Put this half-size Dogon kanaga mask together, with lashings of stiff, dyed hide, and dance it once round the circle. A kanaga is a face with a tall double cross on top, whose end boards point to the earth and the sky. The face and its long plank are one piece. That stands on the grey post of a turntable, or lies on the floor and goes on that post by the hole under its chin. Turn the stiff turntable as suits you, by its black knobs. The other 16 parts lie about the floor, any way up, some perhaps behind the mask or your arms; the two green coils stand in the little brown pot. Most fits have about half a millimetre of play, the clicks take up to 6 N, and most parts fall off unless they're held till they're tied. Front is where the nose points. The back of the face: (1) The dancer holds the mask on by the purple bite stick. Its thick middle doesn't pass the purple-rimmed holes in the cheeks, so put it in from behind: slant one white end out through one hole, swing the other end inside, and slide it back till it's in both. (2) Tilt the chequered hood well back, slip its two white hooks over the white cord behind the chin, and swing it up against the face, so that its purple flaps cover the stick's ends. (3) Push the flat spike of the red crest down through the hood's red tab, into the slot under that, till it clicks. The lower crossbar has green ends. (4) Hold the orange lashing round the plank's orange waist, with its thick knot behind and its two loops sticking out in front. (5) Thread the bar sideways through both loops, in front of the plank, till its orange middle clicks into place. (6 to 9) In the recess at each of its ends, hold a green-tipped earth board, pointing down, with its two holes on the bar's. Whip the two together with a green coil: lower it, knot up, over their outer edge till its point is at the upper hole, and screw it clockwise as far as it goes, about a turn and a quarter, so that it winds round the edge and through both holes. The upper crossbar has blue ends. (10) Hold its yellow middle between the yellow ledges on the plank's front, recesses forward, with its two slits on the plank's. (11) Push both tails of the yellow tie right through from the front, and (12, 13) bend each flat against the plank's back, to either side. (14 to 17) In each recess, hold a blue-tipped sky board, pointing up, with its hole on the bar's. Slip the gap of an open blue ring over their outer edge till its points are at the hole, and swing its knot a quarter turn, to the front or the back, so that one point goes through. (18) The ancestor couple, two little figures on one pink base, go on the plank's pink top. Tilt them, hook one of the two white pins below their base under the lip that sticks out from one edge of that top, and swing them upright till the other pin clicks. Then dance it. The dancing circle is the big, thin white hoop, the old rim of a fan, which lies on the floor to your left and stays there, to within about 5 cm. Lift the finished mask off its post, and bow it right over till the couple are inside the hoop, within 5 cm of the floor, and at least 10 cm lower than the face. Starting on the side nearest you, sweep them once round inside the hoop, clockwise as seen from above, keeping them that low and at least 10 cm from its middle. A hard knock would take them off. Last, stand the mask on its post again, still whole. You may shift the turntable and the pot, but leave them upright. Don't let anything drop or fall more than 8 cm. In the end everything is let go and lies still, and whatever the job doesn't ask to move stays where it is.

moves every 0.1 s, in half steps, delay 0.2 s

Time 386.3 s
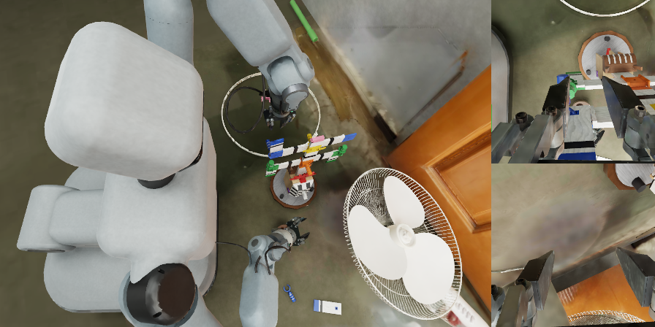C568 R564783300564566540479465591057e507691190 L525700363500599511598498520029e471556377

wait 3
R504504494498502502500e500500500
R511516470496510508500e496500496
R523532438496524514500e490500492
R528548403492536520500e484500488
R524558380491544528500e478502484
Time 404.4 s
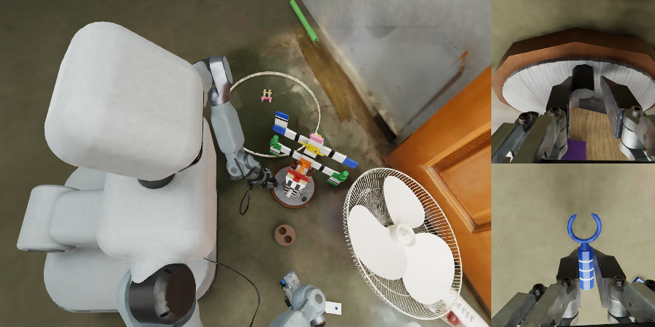C568 R549808235500600501587500550013e492689179 L537815352557582501495503600025e470693415

L515502548506500498500
L515500540
L513500538504500498500
L513500536
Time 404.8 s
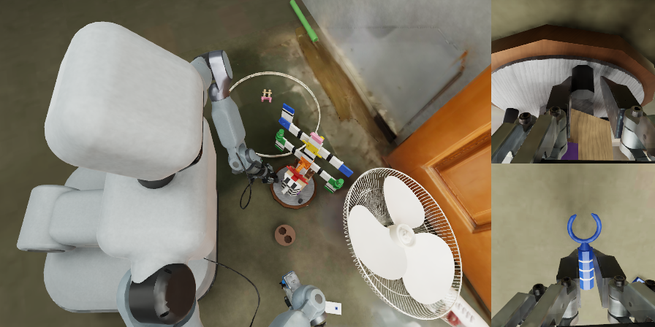C568 R549808235500600501587500550013e492689179 L538815357557582499498502600025e469690417

L513498534506498498500
L506498522506498498500
L502498514506498500500
L484476512
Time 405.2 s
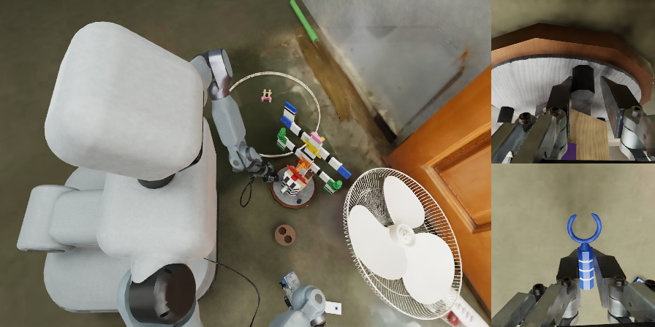C568 R549808235500600501587500550013e492689179 L539815358557582498500502600025e469689418

L468454509
L456442507
L448438505
L466460491
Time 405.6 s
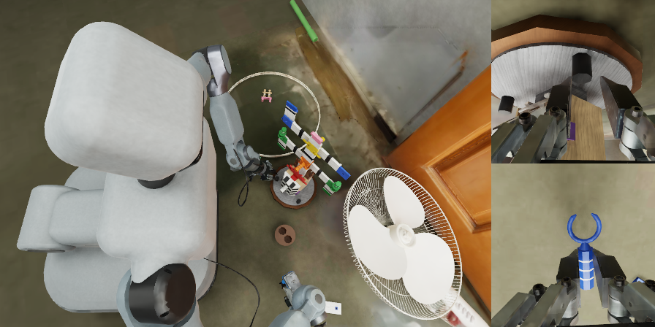C568 R549808235500600501587500550013e492689179 L536809360558582501498500600025e468686420

L486486486
L496498494
L496500496
L496500498
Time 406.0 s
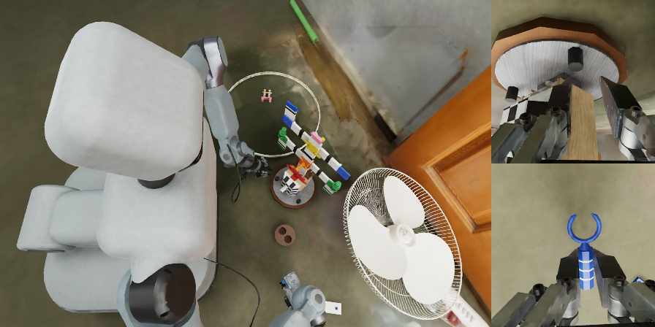C568 R549808235500600501587500550013e492689179 L531803361557582502498499600025e466681424

L496500498
L496500498
L496500498
L496500496
L498500498
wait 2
R496500504e502502502
R486504516504502506490e502502504
R471506533508502510490e504504506
R457510549512500514490e506506508
R441510563518500520490e506508510
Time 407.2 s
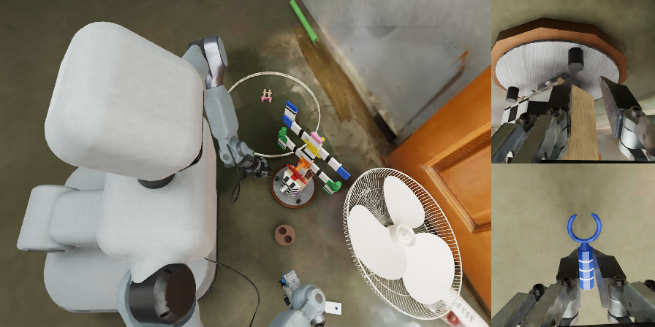C568 R547808237498600503587501549013e492689180 L531803360557582501498499600025e466681424

R433508577522502522490e508510512
R428502585522504524490e510510514
R418494598527504528490e512512516
R414486606531504531490e512514518
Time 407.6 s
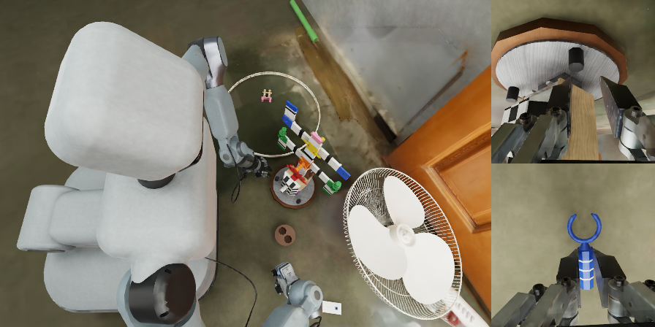C568 R534809252483597518588506548013e493691182 L531803360557582501498500600025e466681424

R414476608531506533490e512514520
R416466614531508533490e512514522
R418454616533510533490e512514522
R424444613535512535490e514512522
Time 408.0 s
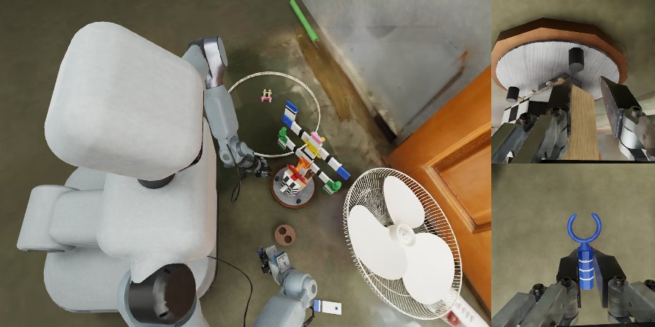C568 R516804276463584541587517546013e496694185 L530803360557582501498500600025e466681424

R434436609533512535490e514512524
R446430605533514535490e514514526
R456422603533516535490e514514526
R470422593529516533490e514512526
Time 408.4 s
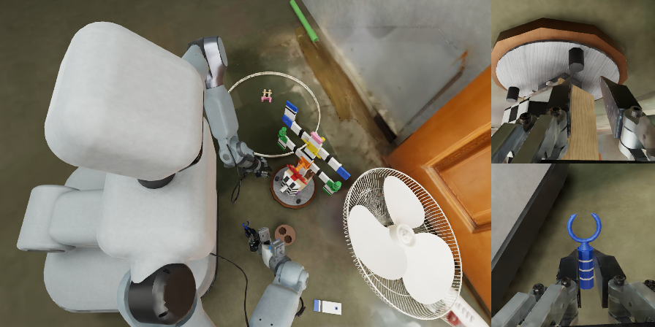C568 R501790301449557564586528543013e498696190 L530803360557582501498500600025e466681424

R482422588529518533490e514512526
R493424580527520534490e514512526
R503432570523520532490e512510524
R515436564521520530490e512510524
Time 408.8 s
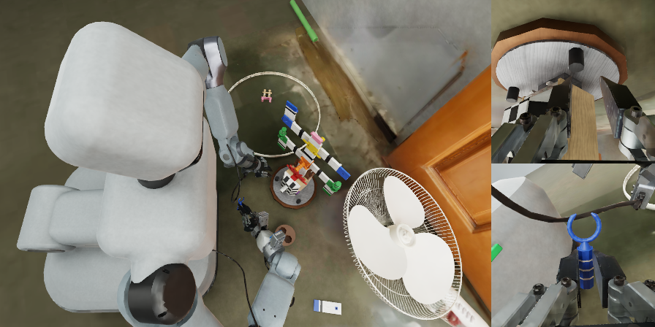C568 R495772322448526581582541540013e501699195 L530803360557582501498500600025e466681424

R521442556519520528490e512508524
R527452548516520526490e512506522
R529460539514518524490e510506520
R529470533510516520490e508506518
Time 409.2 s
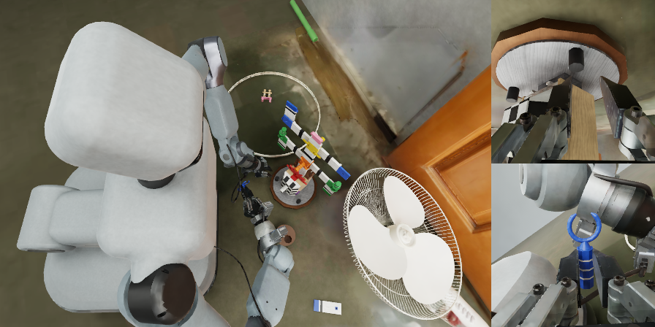C568 R499757335459501591577553534013e503701200 L530803360557582501498500600025e466681424

R529476527508516518490e508504514
R526482522506514516490e506504514
R520488516504510512490e506504512
R516492512504508508490e504502510
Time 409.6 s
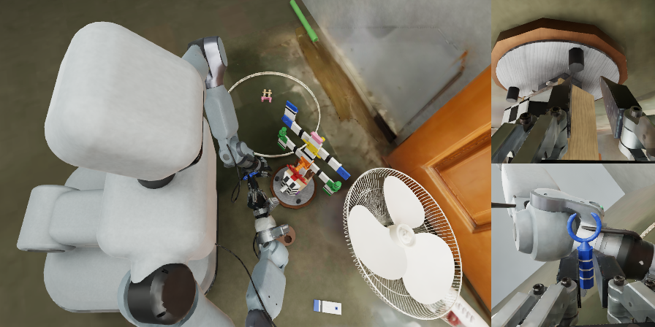C568 R506750342471488595572562530013e505702203 L530803360557582501498500600025e466681424

R510498506e504502506
R504504502e502500502
hold
hold
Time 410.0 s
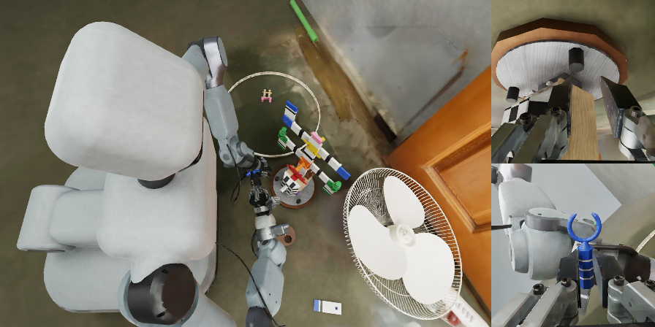C568 R508748344477484596570565528013e506703205 L530803360557582501498500600025e466681424

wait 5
L490496502492490508505
L480490504484480518505
L482480506482476520500
L486476504482476520500
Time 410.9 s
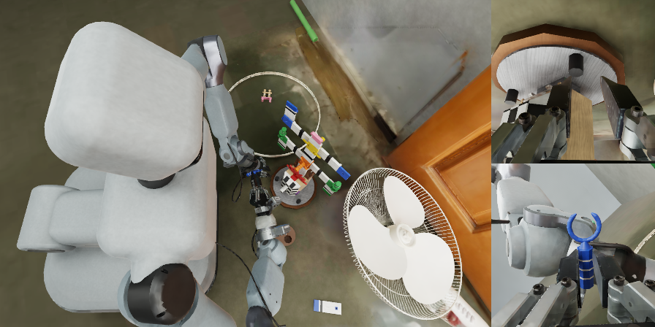C568 R509749344477484596570565528013e506703205 L528803361553585501493503600027e465679425

L490472502482476518500
L492468504482476518500
L488466504480476520500
L490464506482478518500
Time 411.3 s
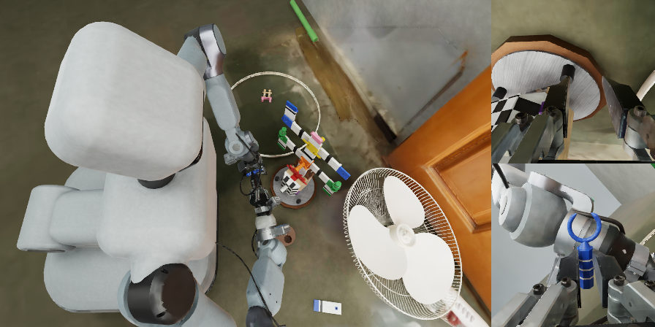C568 R509749344477484596570565528013e506703205 L522799362538593498473513595029e464673428

L490462506482478518500
L488462504482476520500
L490460508482476518500
L490458506482476518500
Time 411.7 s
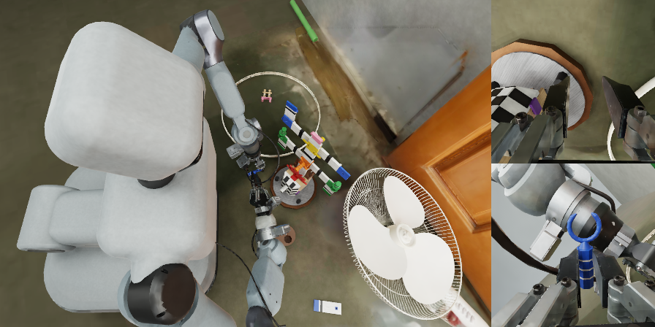C568 R509749344477484596570565528013e506703205 L517792363523597490454520586029e462664431

L488458508484476520500
L492456506482478518500
L492456508482478518500
L490458510484476520500
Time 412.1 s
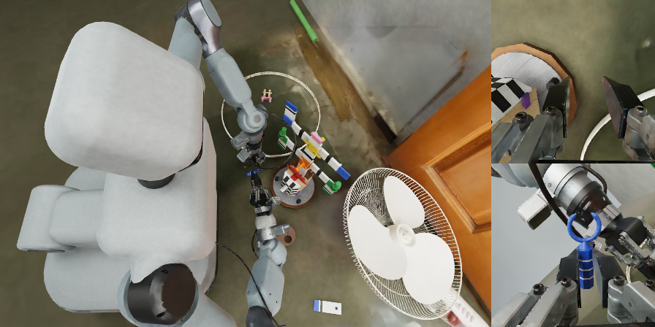C568 R509749344477484596570565528013e506703205 L513784364510597479436522573029e460655434

L490458508484476520500
L492458510484476520500
L492458512484476520500
L492458512484476518500
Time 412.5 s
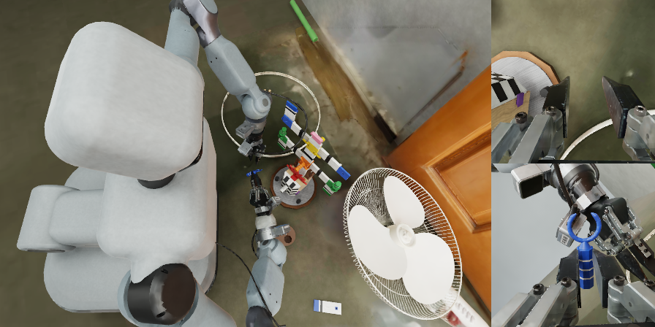C568 R509749344477484596570565528013e506703205 L509775364499594467421519558029e458646435

L492460510484476520500
L490462508484476520500
L494462508484476520500
L492462510484476520500
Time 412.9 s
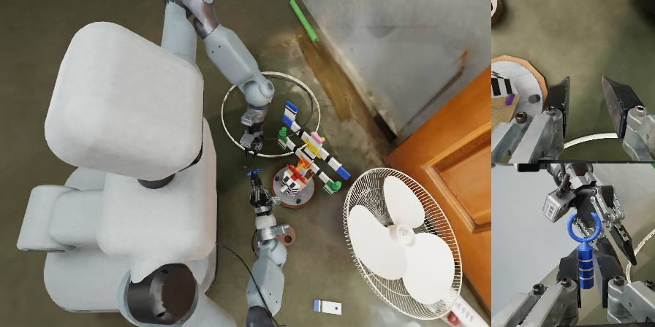C568 R509749344477484596570565528013e506703205 L505766364491588454409512540029e456640436

L496464506484476520500
L494468506484476520500
L496470504484476520500
L492472506484476522500
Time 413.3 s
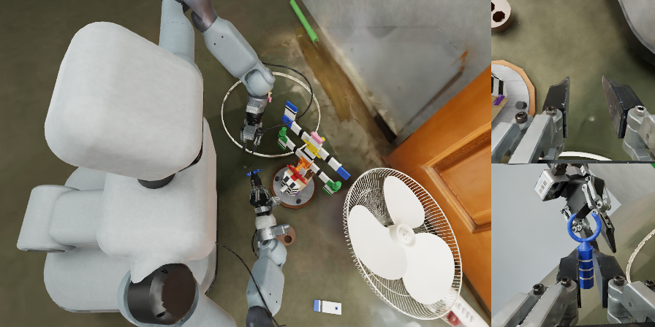C568 R509749344477484596570565528013e506703205 L503758364486579441403500523029e454635436

L492474502482476522500
L492476502484476522500
L494480502484476522500
L494482500482476522500
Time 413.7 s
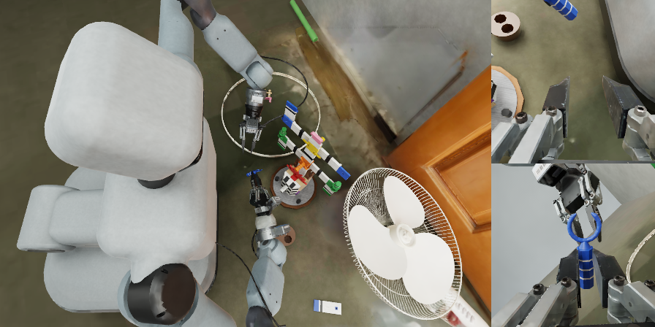C568 R509749344477484596570565528013e506703205 L502751363486568428401486506029e454633435

L494488498482476522500
L496490494484476522500
L498492492484476522500
L498494492482476522500
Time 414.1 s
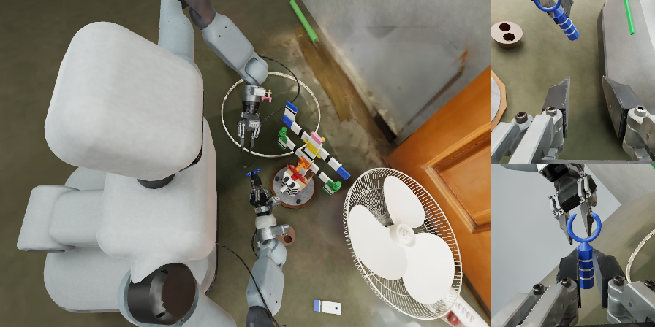C568 R509749344477484596570565528013e506703205 L501747362490556418405470491029e454634435

L500502490482476522500
L502506490482476522500
L504508486482478522500
L504512488486480520500
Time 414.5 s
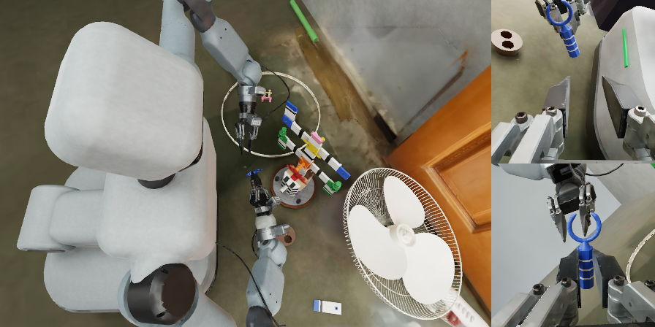C568 R509749344477484596570565528013e506703205 L501745359498543410414453480029e455637436

L502510492490486514500
L500510496492490510500
L506510494492490510500
L504512492492490510500
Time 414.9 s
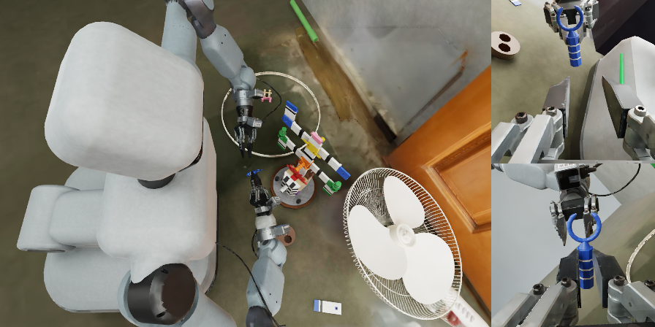C568 R509749344477484596570565528013e506703205 L502747356504534406423441475029e456642436

L504512492492488510500
L502510494494490508500
L500506498
hold
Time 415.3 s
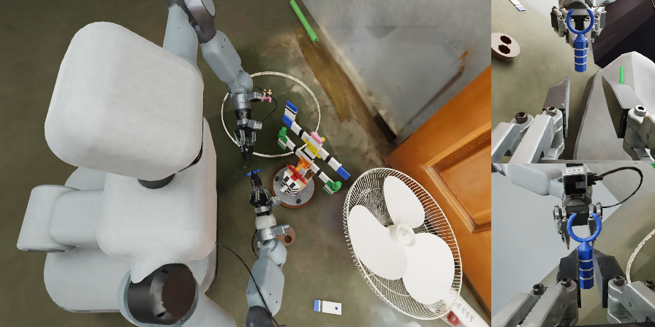C568 R509749344477484596570565528013e506703205 L503749354510529405430434473029e457645435

L502500502
L502500502
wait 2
L504510480
L505516464
L501510464
L501506472
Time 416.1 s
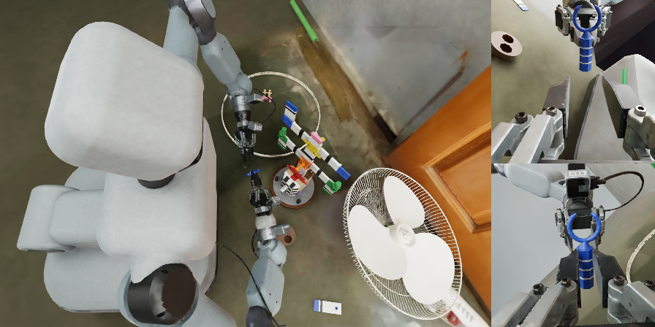C568 R509749344477484596570565528013e506703205 L504751352511529405431433472029e457647435

L502508474498500500500
L501506472
L500504484
L498502486
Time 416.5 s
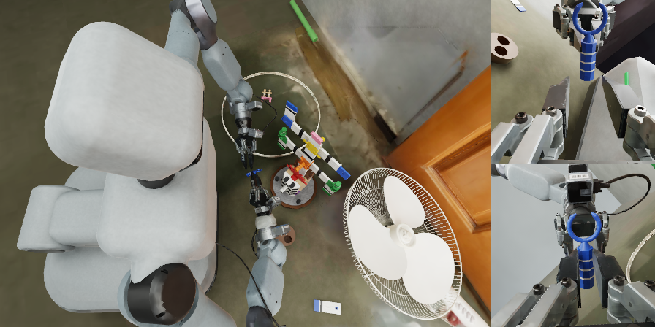C568 R509749344477484596570565528013e506703205 L504752347511528405431433472029e458651435

L500502484
L500502482
L500502484
L500502484
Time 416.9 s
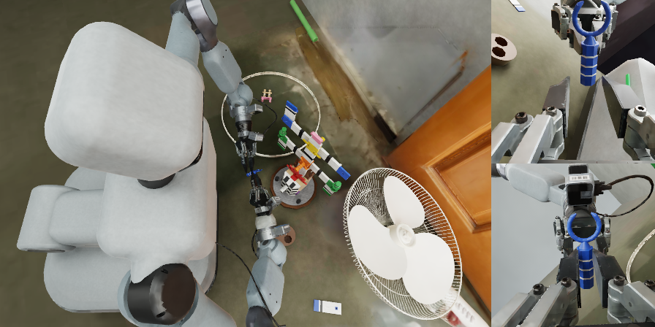C568 R509749344477484596570565528013e506703205 L504753344511528405431433472029e458652434

L500502484
L500500490
L500498494
hold
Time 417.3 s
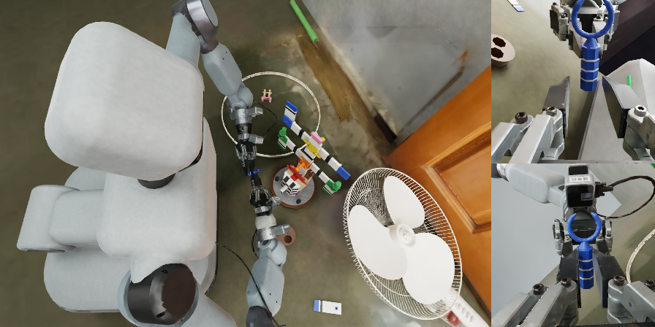C568 R509749344477484596570565528013e506703205 L505754342511528405431433472029e458653434

hold
hold
L500500498500500498471
L500500500500500498471
L500500500500500500482
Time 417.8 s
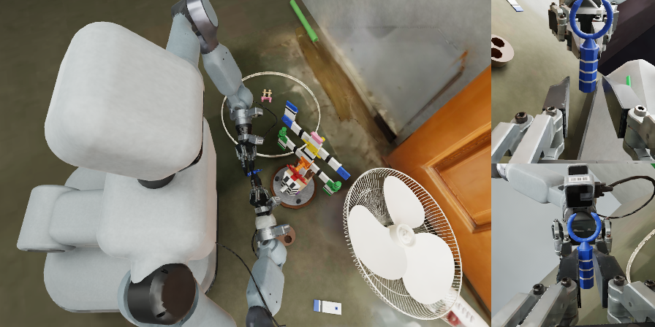C568 R509749344477484596570565528013e506703205 L505754341511528405431433472023e458654434

L500500500500500500487
L500500500500500500487
L500500500500500500487
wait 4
R498500500500500500518
R498500500500500500518
R500500500500500500515
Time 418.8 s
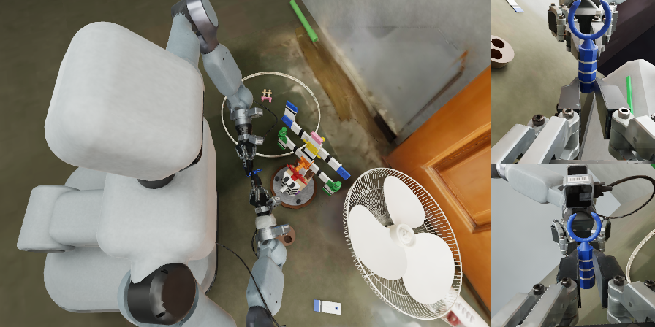C568 R509749344477484596570565528014e506703205 L505754341511528405431433473013e458654434

R500500500500500500505
hold
hold
hold
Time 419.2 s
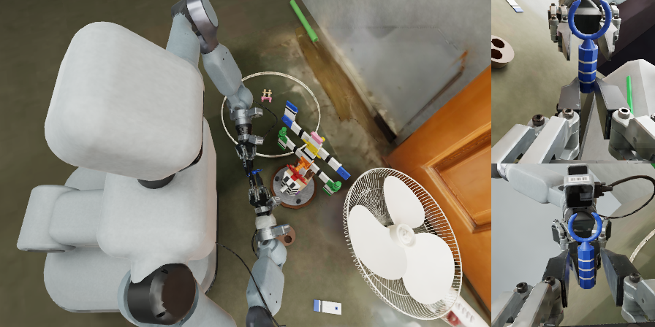C568 R509748344477484596570565528029e506703205 L505754341511528405431433473013e458654434

R504504484
R509506466
R513510456
R515510460
R513506466
R511506472
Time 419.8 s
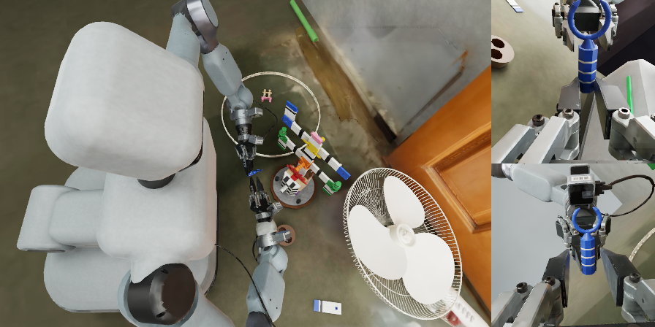C568 R509749338476484596570565529029e505701202 L505754341511528405431433473013e458654434

R512504478
R510504482
R510504484e488502490
R510504486e486502490
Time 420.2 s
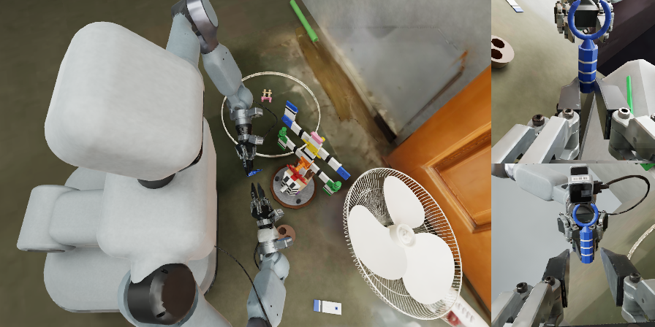C568 R510750333476484596570565529029e504700200 L505754341511528405431433473013e458654434

R508504486
R506504484
R506504488
R504504496
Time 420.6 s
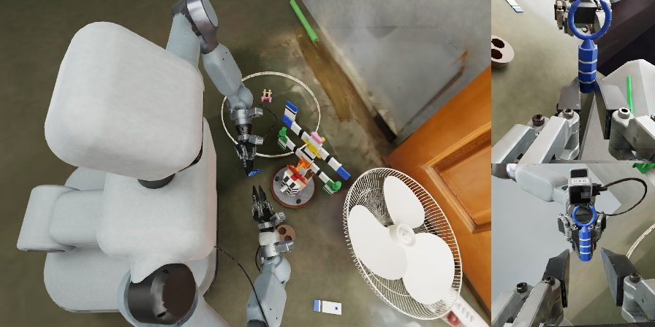C568 R512750330476484596570565529029e503700198 L505754341511528405431433473013e458654434

hold
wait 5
R506502500498502500500e500498498
R522510502494506502500e500498496
R542518503490512504500e500496494
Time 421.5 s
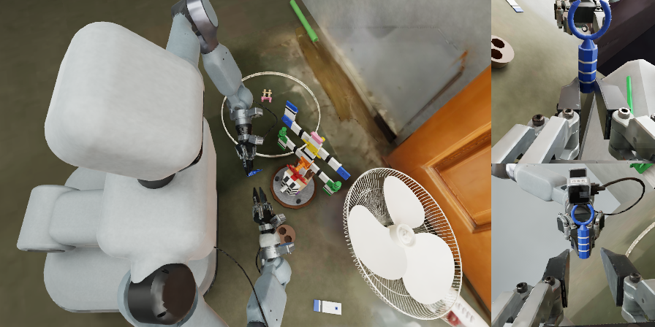C568 R512751329477484596571565528029e503700198 L505754341511528405431433473013e458654434

R564528503484518504500e500494492
R580540499478522506500e500492490
R598548492476526508500e500492490
R608556484472530509500e502490490
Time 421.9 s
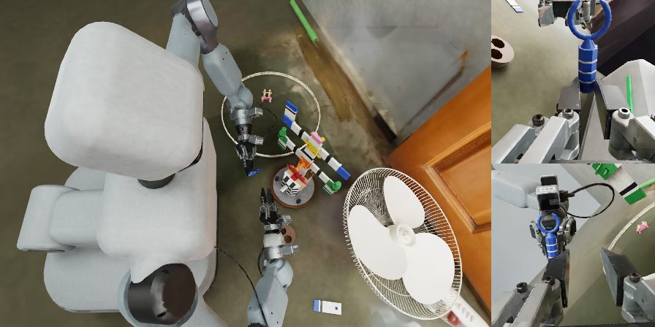C568 R523757329487494599570570513029e502699196 L505754341511528405431433473013e458654434

R617568470466534511500e500488486
R621574456464534513500e500488484
R621576442462534513500e500488486
R619580422460536513500e500486484
